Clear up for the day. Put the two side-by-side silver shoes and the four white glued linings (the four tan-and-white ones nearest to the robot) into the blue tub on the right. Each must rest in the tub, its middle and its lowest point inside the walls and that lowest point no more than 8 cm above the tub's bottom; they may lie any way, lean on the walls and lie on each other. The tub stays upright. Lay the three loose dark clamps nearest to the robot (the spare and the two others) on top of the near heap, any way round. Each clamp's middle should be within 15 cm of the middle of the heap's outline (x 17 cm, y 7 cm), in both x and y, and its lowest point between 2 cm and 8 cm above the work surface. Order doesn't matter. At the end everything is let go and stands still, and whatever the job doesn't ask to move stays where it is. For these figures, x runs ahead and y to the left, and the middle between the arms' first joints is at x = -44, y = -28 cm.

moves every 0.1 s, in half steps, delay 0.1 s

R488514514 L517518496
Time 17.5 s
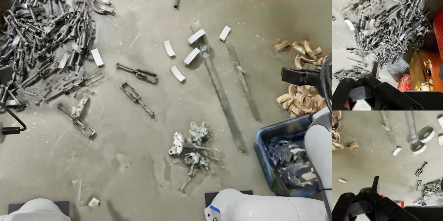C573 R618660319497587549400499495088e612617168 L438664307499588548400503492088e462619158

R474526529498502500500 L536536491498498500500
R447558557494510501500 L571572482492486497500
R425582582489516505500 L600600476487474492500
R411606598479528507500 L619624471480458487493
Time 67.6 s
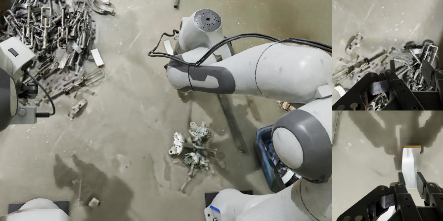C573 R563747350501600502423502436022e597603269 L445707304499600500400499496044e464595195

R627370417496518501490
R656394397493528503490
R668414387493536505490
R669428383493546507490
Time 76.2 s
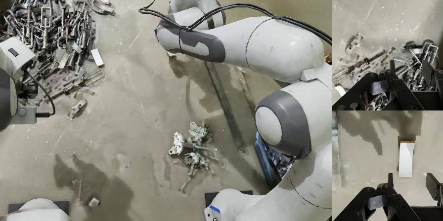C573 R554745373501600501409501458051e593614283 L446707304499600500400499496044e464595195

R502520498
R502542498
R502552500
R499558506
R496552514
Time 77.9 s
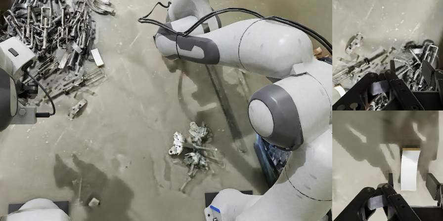C573 R555755373500600500409501458051e592618287 L446707304499600500400499496044e464595195

hold
hold
hold
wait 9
R502498498498502500460
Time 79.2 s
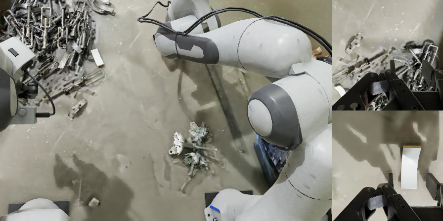C573 R554755373501600501409501458051e591618287 L446707304499600500400499496044e464595195

R502498498498502500460
R500498498498500500460
R500498498498500500460
R500498498498500500469
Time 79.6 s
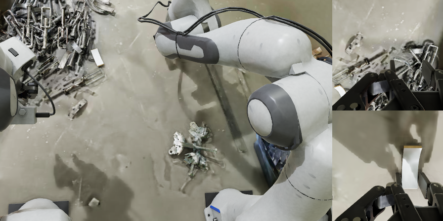C573 R555755373501600501409501458027e591618287 L446707304499600500400499496044e464595195

R500498498498500500477
R500498498500500500478
R498498498500500500478
hold
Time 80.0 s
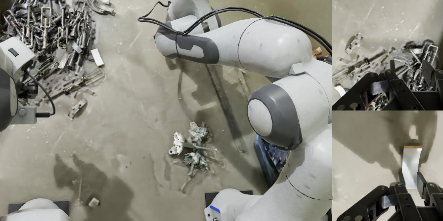C573 R555755373501600500409501458022e591618287 L446707304499600500400499496044e464595195

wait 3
R500472500
R502446500
R520404485
R537372471
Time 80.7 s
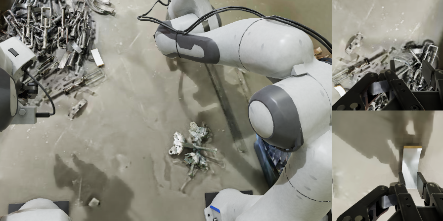C573 R555750373501600500409501458022e593615283 L446707304499600500400499496044e464595195

R578374435498506502490
R613388401495512503490
R639414375495518507490
R652432360493522507490
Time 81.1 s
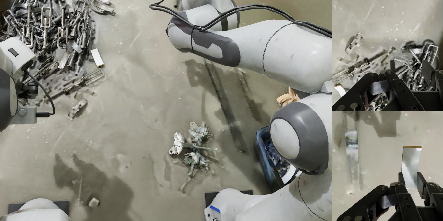C573 R567732366502600499407502464022e598604271 L446707304499600500400499496044e464595195

R652444354493526509490
R649448354493530509490
R644450355492534511490
R642454357492538511490
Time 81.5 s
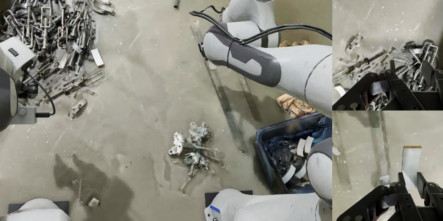C573 R591725347500600493402499481022e606595253 L446707304499600500400499496044e464595195

R642458359494540511490
R641460363495540509490
R639466365495540509490
R637468366497538510490
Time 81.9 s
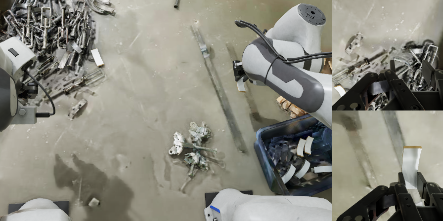C573 R614719328495599488400495504022e612591235 L446707304499600500400499496044e464595195

R638474368497534508490
R642478369497530506490
R646482372499524504490
R646484374499520504490
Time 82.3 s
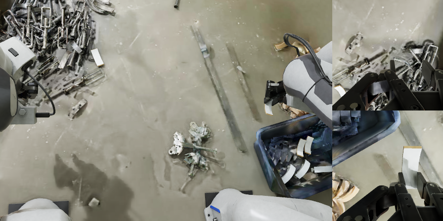C573 R635716309488598486403492524022e613591220 L446707304499600500400499496044e464595195

R646488374502512502490
R645492376502506500490
R624520395
R603544414
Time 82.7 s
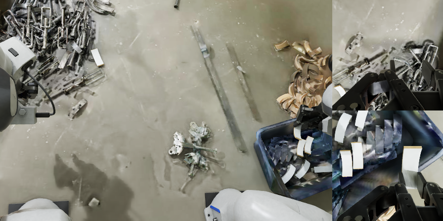C573 R658715291486598486406491532022e613592212 L446707304499600500400499496044e464595195

R565592445502494498490
R542632474505494497490
R526638490503494496490
R519628495498494498490
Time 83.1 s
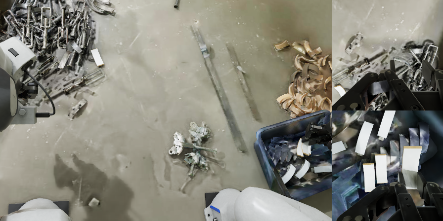C573 R664728283485598488406490532022e616592216 L446707304499600500400499496044e464595195

R516596502498494498490
R515570508
R514542512
R514524512506496499490
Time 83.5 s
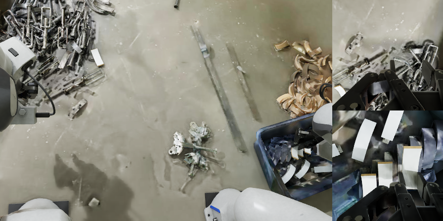C573 R664740282486598484405492531022e620591228 L446707304499600500400499496044e464595195

R514512512506496499490
R514506512508498499490
R514504512506498499490
R512504512506498499490
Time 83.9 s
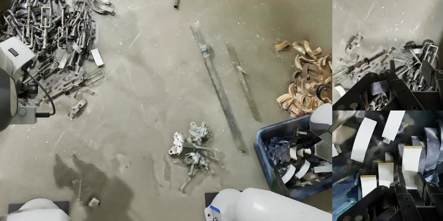C573 R665741282486598485405491530022e621591231 L446707304499600500400499496044e464595195

R511504510
R507504505
R506504503
hold
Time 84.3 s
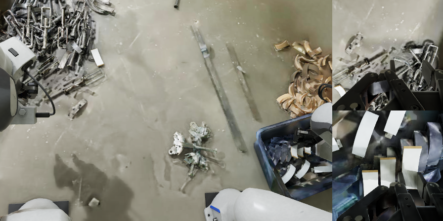C573 R666741283487598487405491529022e622591231 L446707304499600500400499496044e464595195

hold
hold
hold
hold
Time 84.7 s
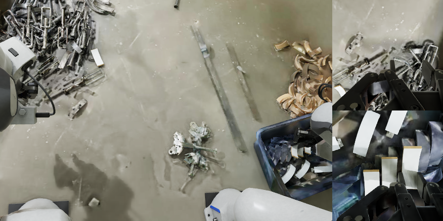C573 R666742284487598486405491529022e622591232 L446707304499600500400499496044e464595195

hold
R498498500500500500514
R498496500500500500513
R498472500500500500513
R498446500500500500507
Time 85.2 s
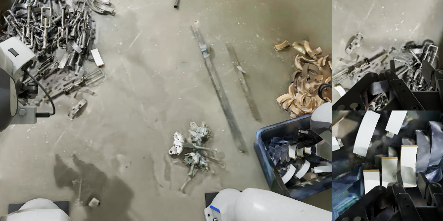C573 R667741284487598487405491529036e621591230 L446707304499600500400499496044e464595195

R492394501
R488350500
R456342512
R426352522
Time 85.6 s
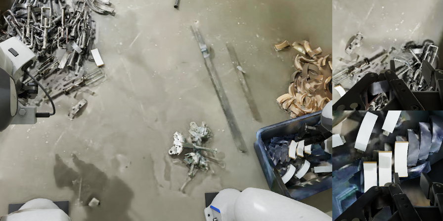C573 R665727287484598487405489528035e617592220 L446707304499600500400499496044e464595195

R384396536501500494500
R354436546499498494500
R328472554499494496500
R318496554499490496500
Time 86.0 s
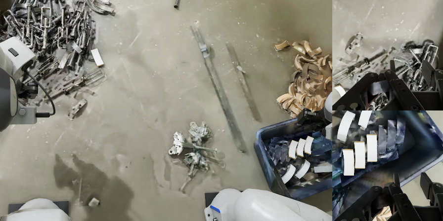C573 R647713296487599489404490525035e611593207 L446707304499600500400499496044e464595195

R321508553499486496500
R327512554501484494500
R330516558505482495500
R334518561505480495500
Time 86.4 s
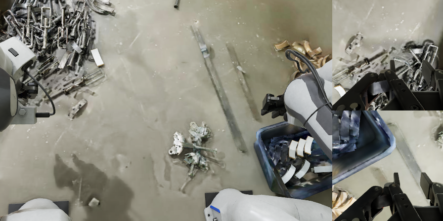C573 R619713305489599489401490514035e611593208 L446707304499600500400499496044e464595195

R333524563505478495500
R335524567503476492500
R334526573503476492500
R333526579503474492500
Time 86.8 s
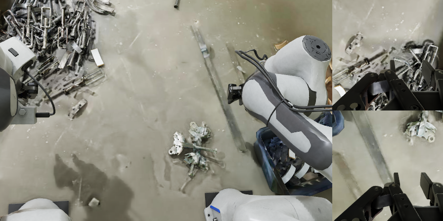C573 R593715314492599492400492498035e611592216 L446707304499600500400499496044e464595195

R331528581503474494505
R330530583503474494505
R328532582503474494500
R328534584503474494500
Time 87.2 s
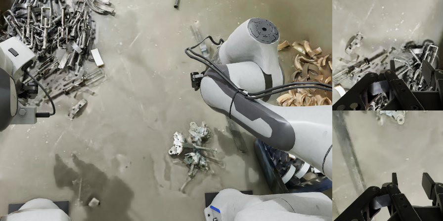C573 R568718325495600495402494482041e606591232 L446707304499600500400499496044e464595195

R330536585503474492500
R332536587505476491500
R332538589505478493500
R329540590505480493500
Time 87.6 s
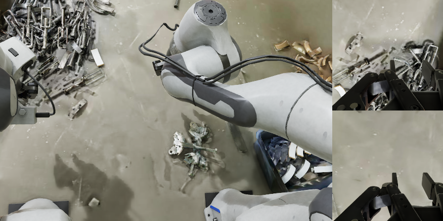C573 R542721335497600498406496467041e598595250 L446707304499600500400499496044e464595195

R329542592505484493500
R329544590503488492500
R330550588501492492500
R332556587499494492500
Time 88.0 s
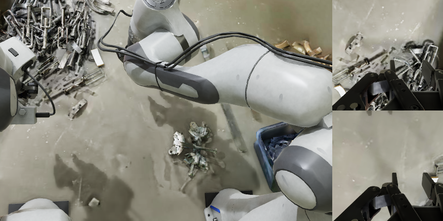C573 R516726347497600501409498458041e587604267 L446707304499600500400499496044e464595195

R349576581499498492500
R364596577499502492500
R409602559499504492500
R447598545501504490500
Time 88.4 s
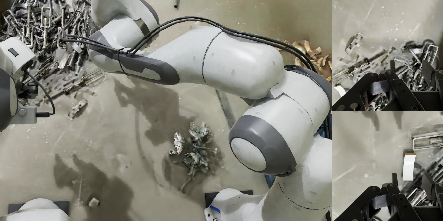C573 R495737355497600499410497456041e576618280 L446707304499600500400499496044e464595195

R479566531501504490500
R495532521503504490500
R498504516503504492500
R501492510505504493500
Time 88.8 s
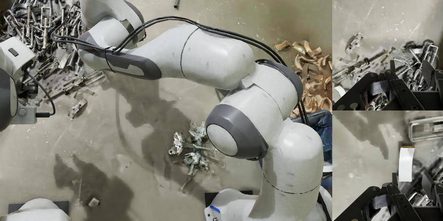C573 R492746358497600498410497456041e571628285 L446707304499600500400499496044e464595195

R503492507503504492500
R506496503503504492500
R506498501503504492500
R504500501501502494500
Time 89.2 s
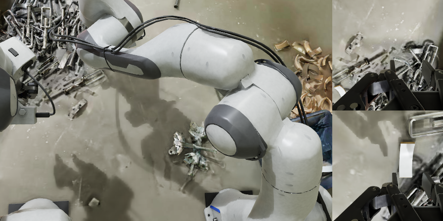C573 R492745359499600500410499457041e571628285 L446707304499600500400499496044e464595195

hold
hold
hold
hold
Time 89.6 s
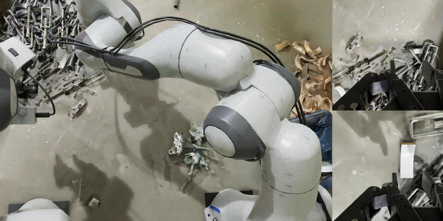C573 R492745359501600500409501458041e571628285 L446707304499600500400499496044e464595195

hold
hold
hold
hold
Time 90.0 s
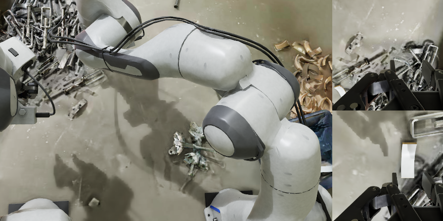C573 R492745359501600500409501458041e570629285 L446707304499600500400499496044e464595195

hold
R498520498500500500495
R494540497500500500495
R494552499
R492554503
R491542507
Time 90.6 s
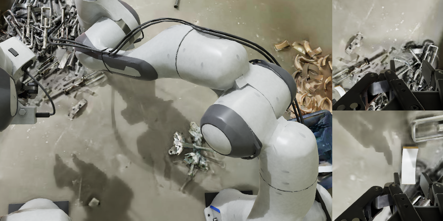C573 R493751358503600498410502457035e570631286 L446707304499600500400499496044e464595195

R491530509503500505500
R491516509505500505500
R493506509505500505500
R493502509
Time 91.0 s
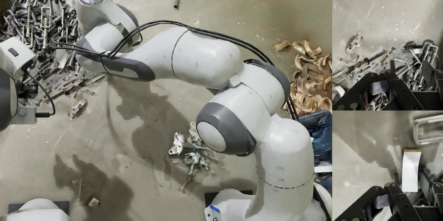C573 R492754358502600498410501457035e569633287 L446707304499600500400499496044e464595195

R495500507
R495500507
R495502507
R497502504
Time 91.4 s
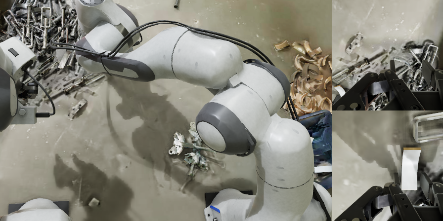C573 R492754359501600499410501457035e569633287 L446707304499600500400499496044e464595195

hold
hold
R503502496
R503500496
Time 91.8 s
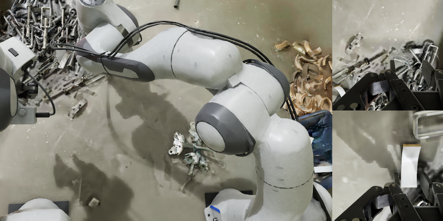C573 R491755359500600500410500457035e568633287 L446707304499600500400499496044e464595195

R503500496
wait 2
R502496500
R502496500
R502496500500500500464
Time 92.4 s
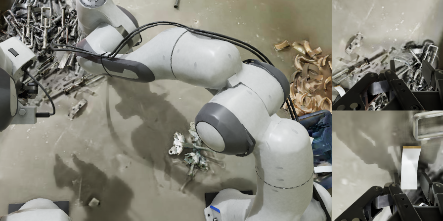C573 R491755359500600500410500457035e568633287 L446707304499600500400499496044e464595195

R502496500500500500464
R502496500500500500467
R500496498500500500476
R500498498500500500478
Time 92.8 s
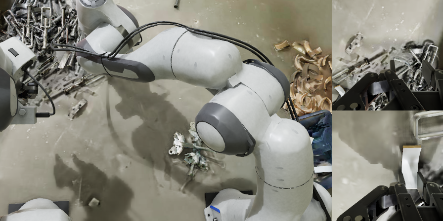C573 R491755359500600500410500457023e569633287 L446707304499600500400499496044e464595195

R500498498500500500478
R502498498500500500478
hold
hold
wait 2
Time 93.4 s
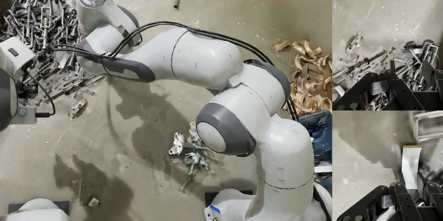C573 R492754359500600500410501457023e569633287 L446707304499600500400499496044e464595195

R500476500
R500450500
R522412489
R546382476
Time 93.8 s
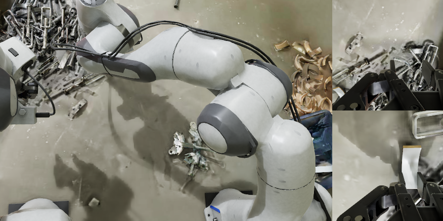C573 R491750360499600502410500457023e571629285 L446707304499600500400499496044e464595195

R594384449494504497490
R634394426490506499490
R661418404486510500490
R675436394485512504490
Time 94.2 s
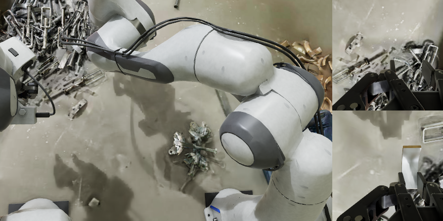C573 R506734356501600502408502461023e579615277 L446707304499600500400499496044e464595195

R678448390485516506490
R673452392487518508490
R669454393486522510490
R665454397486524512490
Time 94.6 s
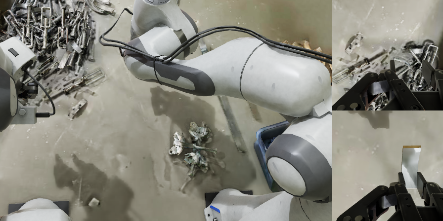C573 R530728344501600496404500471023e591602265 L446707304499600500400499496044e464595195

R664456402488526512490
R663456406488528512490
R663458410488530512490
R661460410486530512490
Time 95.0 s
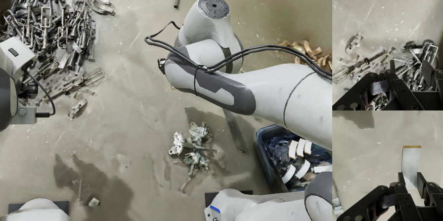C573 R560723330496599489401495490023e602593246 L446707304499600500400499496044e464595195

R660460412486530512490
R658460414486530512490
R655462417486530514490
R653464421486528514490
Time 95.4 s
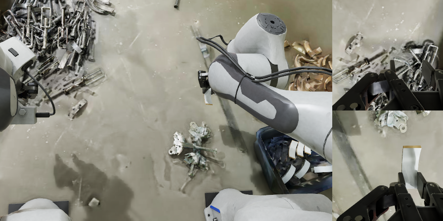C573 R587720318491598483401492509023e609591230 L446707304499600500400499496044e464595195

R652466425488526514490
R654468429490522513490
R660470430493518509490
R664472431493514507490
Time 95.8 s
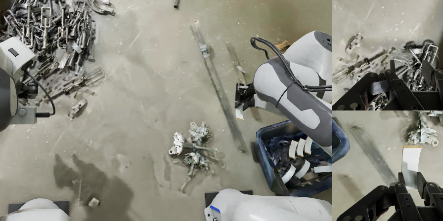C573 R612718306483596479404488526023e612591219 L446707304499600500400499496044e464595195

R666474429495508505490
R668476429495504505490
R665480423
R664482417
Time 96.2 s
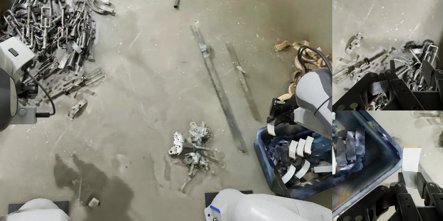C573 R637717294480596478406488532023e613592213 L446707304499600500400499496044e464595195

R638506423
R615528430500494502490
R577572455500494502490
R550614477500494500490
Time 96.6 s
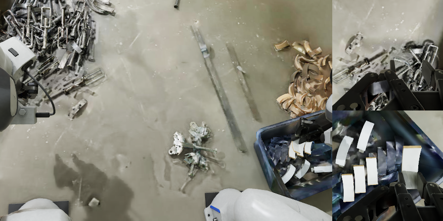C573 R654720282479595479407486533023e614592213 L446707304499600500400499496044e464595195

R531620492498494500490
R524610499494492499490
R523580505496494501490
R522556513498494502490
